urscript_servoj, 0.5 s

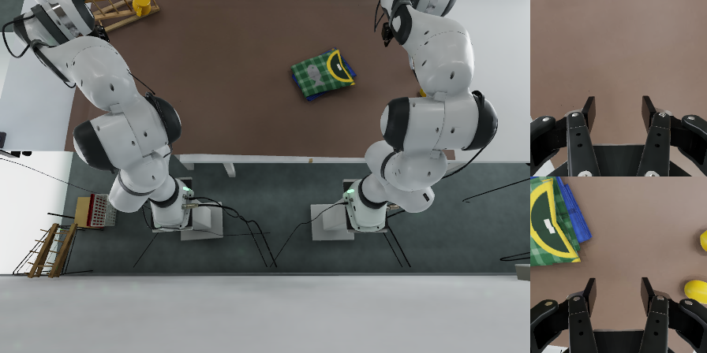R joints -57 -15 47 -120 11 110 -22, 503 -447 226, 1 -1 -100, 17 -99 1, 51. L joints 61 -28 -37 -129 -17 106 -42, 411 577 230, -1 0 -100, 98 -21 -1, 51. Camera -237 15 1139, 25 0 -97, 1 -100 0
servoj([-0.9880, -0.2559, 0.8166, -2.0985, 0.1878, 1.9179, -0.3919]) # right
rq_move(108) # right
servoj([1.0696, -0.4811, -0.6491, -2.2529, -0.2954, 1.8573, -0.7350]) # left
rq_move(108) # left

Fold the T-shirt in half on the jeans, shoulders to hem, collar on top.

servoj([-0.9623, -0.2398, 0.7962, -2.0836, 0.1726, 1.9048, -0.4048]) # right
rq_move(107) # left
